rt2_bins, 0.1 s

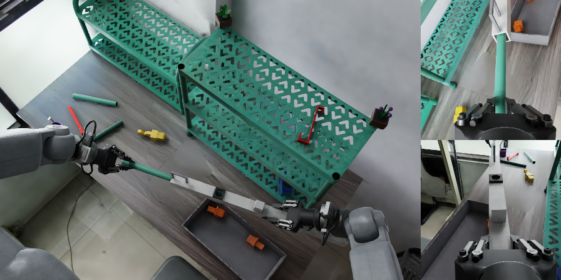R 504 15 157, -25 75 -61, 95 32 -1, 34. L 363 438 178, 45 -36 -82, -88 -32 -35, 18. Camera 155 -40 1320, 34 27 -90, 62 -79 0

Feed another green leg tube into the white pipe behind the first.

0 128 128 128 128 128 128 255 128 128 128 128 128 128 255
